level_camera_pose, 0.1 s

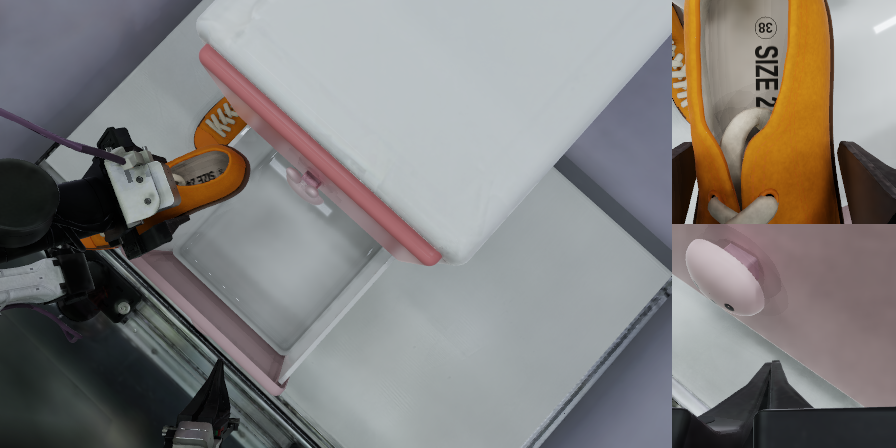R -185 682 -184, 8 17 98, 100 -1 -8, 0. L -205 522 73, 66 66 35, 37 12 -92, 72. Camera 870, 0 100 6, 100 0 0
R454671204508517598600499492000 L449631268566566535537512408072

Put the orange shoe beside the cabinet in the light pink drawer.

L456632260570569520518511402031
